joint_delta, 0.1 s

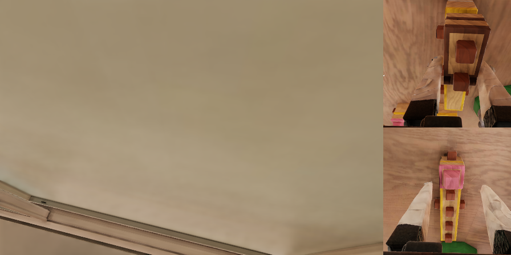R joints 33 115 -59 -23 -38 100, 247 -167 85, 3 -17 -99, -99 -13 0, 49. L joints -61 149 -75 -27 51 134, 28 -50 81, -1 -1 -100, -3 100 -1, 31. Camera 521 97 952, -45 -9 -89, -19 98 0

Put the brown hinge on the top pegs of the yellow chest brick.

R500500500500500500501 L503505491500498503469
